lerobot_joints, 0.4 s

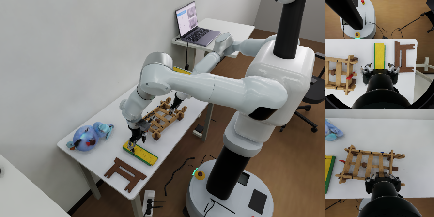R joints 10 66 -74 96 136 -4 69, 476 -21 62, 33 -1 -95, -1 -100 0, 23. L joints -46 -59 129 -82 28 -35 14, 483 312 57, 0 0 -100, 2 100 0, 82. Camera -2 800 962, 41 -62 -67, -84 -55 0
{"right_j1.pos": 10.2, "right_j2.pos": 66.5, "right_j3.pos": -73.6, "right_j4.pos": 96.0, "right_j5.pos": 136.4, "right_j6.pos": -4.3, "right_j7.pos": 69.5, "right_grip.pos": 28, "left_j1.pos": -45.5, "left_j2.pos": -58.7, "left_j3.pos": 128.9, "left_j4.pos": -81.9, "left_j5.pos": 28.2, "left_j6.pos": -34.7, "left_j7.pos": 13.7, "left_grip.pos": 98}

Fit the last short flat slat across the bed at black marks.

{"right_j1.pos": 10.5, "right_j2.pos": 69.3, "right_j3.pos": -73.9, "right_j4.pos": 94.2, "right_j5.pos": 139.8, "right_j6.pos": 3.5, "right_j7.pos": 72.5, "right_grip.pos": 0, "left_j1.pos": -45.5, "left_j2.pos": -58.7, "left_j3.pos": 128.9, "left_j4.pos": -81.9, "left_j5.pos": 28.2, "left_j6.pos": -34.7, "left_j7.pos": 13.7, "left_grip.pos": 99}
